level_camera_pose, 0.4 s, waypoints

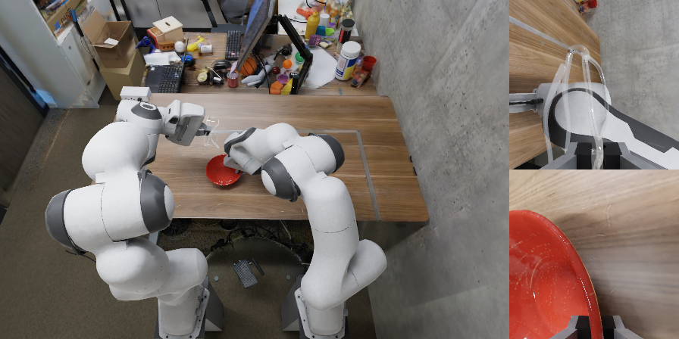R -60 1138 693, -50 87 1, 87 50 0, 4. L -161 814 663, 90 43 7, 43 -90 -4, 8. Camera 1176, 1 85 53, 100 -1 0
R485785423450587501587550500004 L460703416590543507543410496008

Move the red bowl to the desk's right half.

R490775423450587500587550500000 L460703416590543507543410496000
